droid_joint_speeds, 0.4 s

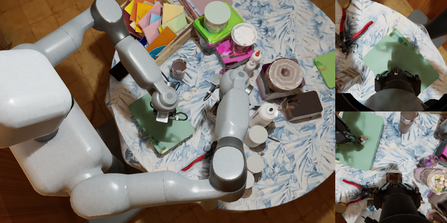R joints 36 59 -93 76 26 -24 -63, 549 -162 127, 0 0 -100, 96 28 0, 15. L joints -16 -76 78 -97 4 40 68, 345 -44 74, 0 -1 -100, -71 71 0, 13. Camera 150 -333 1393, 16 22 -96, 81 -59 0

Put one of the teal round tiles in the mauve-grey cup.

[0.03, 0.01, -0.04, 0.01, 0.05, 0.01, 0.03, 0.83, -0.16, 0.08, -0.07, -0.08, -0.07, -0.06, 0.13, 0.93]
